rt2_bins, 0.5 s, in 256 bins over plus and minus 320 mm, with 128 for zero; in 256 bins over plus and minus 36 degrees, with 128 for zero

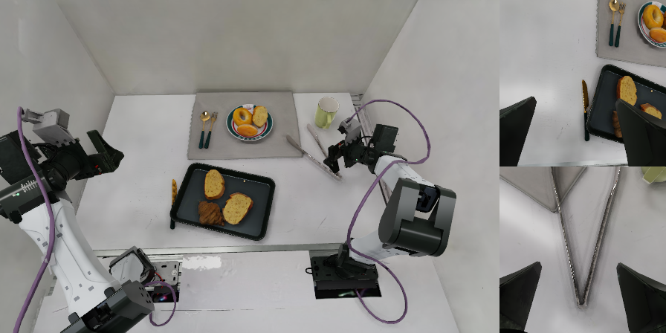R 370 -332 103, 68 44 -59, 55 -84 1, 86. L 249 362 310, 86 -10 -49, 3 -97 26, 86. Camera -107 2 856, 50 -3 -87, -3 -100 1

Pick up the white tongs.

0 128 128 128 129 129 128 1 128 128 128 128 128 128 1
